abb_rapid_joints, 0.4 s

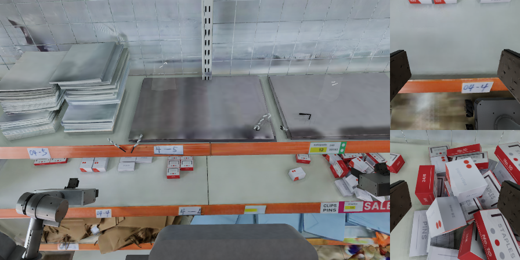R joints 80 -102 -45 -114 48 65 -35, 452 -576 106, 80 3 -60, 7 -100 4, 78. L joints 94 112 -87 -136 6 95 -11, 366 442 113, 55 -1 -83, -1 -100 0, 78. Camera -87 27 918, 68 2 -73, 0 -100 -3
T_ROB_R: MoveAbsJ [79.6,-101.7,-44.8,-113.8,47.7,64.7,-34.7], vmax, fine, tool0;
T_ROB_R: g_MoveTo 78.0;
T_ROB_L: MoveAbsJ [93.6,112.0,-86.7,-136.2,5.7,94.7,-11.2], vmax, fine, tool0;
T_ROB_L: g_MoveTo 78.0;

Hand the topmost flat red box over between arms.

T_ROB_R: MoveAbsJ [92.4,-98.5,-28.9,-99.9,58.0,71.2,-49.3], vmax, fine, tool0;
